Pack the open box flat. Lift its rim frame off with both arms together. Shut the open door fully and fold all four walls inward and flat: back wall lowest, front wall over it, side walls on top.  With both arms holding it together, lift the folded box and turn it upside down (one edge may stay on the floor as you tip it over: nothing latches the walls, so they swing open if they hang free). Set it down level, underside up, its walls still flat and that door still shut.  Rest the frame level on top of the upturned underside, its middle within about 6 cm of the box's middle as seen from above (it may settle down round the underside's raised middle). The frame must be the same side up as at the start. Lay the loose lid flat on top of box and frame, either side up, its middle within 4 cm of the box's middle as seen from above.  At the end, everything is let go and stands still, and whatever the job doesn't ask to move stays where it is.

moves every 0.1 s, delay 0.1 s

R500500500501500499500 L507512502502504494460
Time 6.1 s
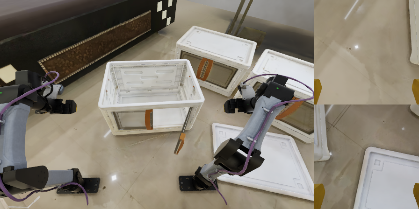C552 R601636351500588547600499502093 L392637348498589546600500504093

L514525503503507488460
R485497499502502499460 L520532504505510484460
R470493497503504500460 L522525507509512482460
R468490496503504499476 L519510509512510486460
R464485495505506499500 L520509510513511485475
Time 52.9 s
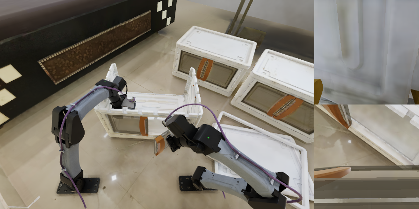C552 R517655322471585544584500555000 L452677379515597517496518402090

R475476549516511509500 L509457491505495497470
R482475543515510508500 L511461486504493497484
R486477540514509507500 L513456487505492496500
R489479538513509505500 L513448490508490496500
R491480536512509504500 L510447493510489496500
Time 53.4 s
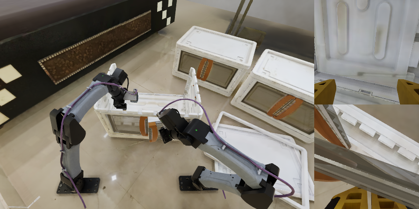C552 R512655331470582550587501550000 L459663382521594528505528404061

R491481534511509504500 L508449492509488496500
R492481534511508504500 L507451492509488496500
R493481533511508504500 L505454493509488496500
R493481529511507503500 L501459492508485494500
R492481525510506503500 L497465492506482493500
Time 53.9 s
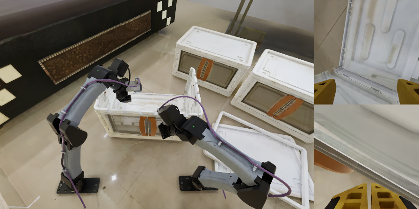C552 R512654335472581552589501546000 L465645383525586544521539410061

R489469516510505503500 L491468491504479492500
R486456509510505503500 L488463490505478491500
R488458507509505502500 L487468489505482493500
R487462503508501498540 L484469487504482492500
R487468501506497494540 L482470487503480492500
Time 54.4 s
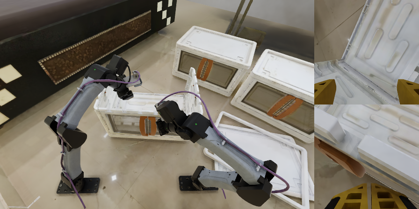C552 R507642334467577555587503549027 L464637382523582552547538420061

R483471504507491491540 L481471487502478490500
R482474508508487491527 L480473487502477490500
R482480511508484489519 L479471487502476489500
R479483510508481489506 L478469486503476488500
R476483509508478489500 L477470486503475488500
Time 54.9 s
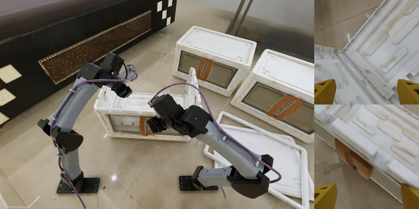C552 R502634334465577553578493562065 L461632381520580557568530433061

R475483508507477490500 L475470486503475488500
R474482508507476490500 L472474485502475490490
R474482508507476491500 L469477484501475491490
R476486509507476490500 L464482482501475493494
R479488509507476490500 L460484480502474493500
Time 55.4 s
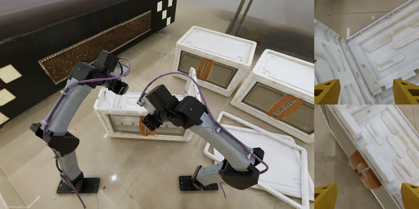C552 R494628334457578545552480583065 L455625377514578562589518457052

R482491511506476490500 L454490477503474493500
R486493512506476491500 L449497478505473493500
R489497513506477491500 L450500483507474493500
R490499512506479492500 L457496490510476493500
R491499511505482493500 L466493495511480494500
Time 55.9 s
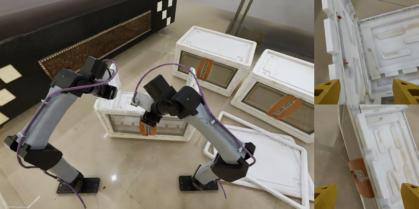C552 R492626336454581537526472593065 L440627367503577564598511483052

R491499513505481493500 L472489501511482495500
R491500514505481493500 L475487504511484495500
R492501513505484494500 L478487505510487497500
R492504510503488495500 L486492501507493500500
R493504509502492497500 L493495499504498502500
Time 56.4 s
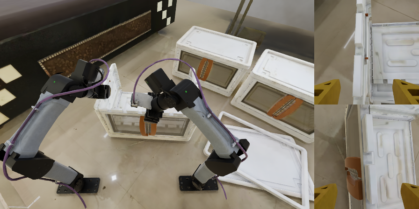C552 R492626338453583531507469595065 L435625368498573568600506496052

R493503510502495498500 L497498498503501504500
R493504512501496498500 L499500497502503504500
R493503512501497499500 L499500497502502504500
R491500510502500500500 L497500498502502504500
R490497507503503502500 L497500498502502504500
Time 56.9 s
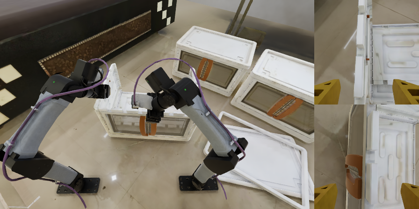C552 R492627338453584528501469595065 L435625368498573569600506496052

R490496507503503502500 L497500498502502504500
R491496509503504502500 L497499498502501504500
R492496509503503502500 L497500498502501504500
R492496509503503501500 L497499498502501503500
R492496509503503501500 L497499498502501503500
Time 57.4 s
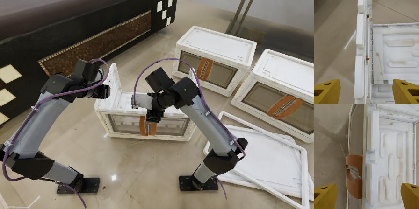C552 R492627338453584528502469595065 L435626368498573568600507495052

R492496509503503501500 L497498498502501503500
R492496509504503501500 L497498498502501503500
R492496509504503501500 L497498498502500503500
R492496509504503501500 L497498498502500503500
R492496510503503501500 L497498498502500503500
R492496510503503501500 L497498498502500503500
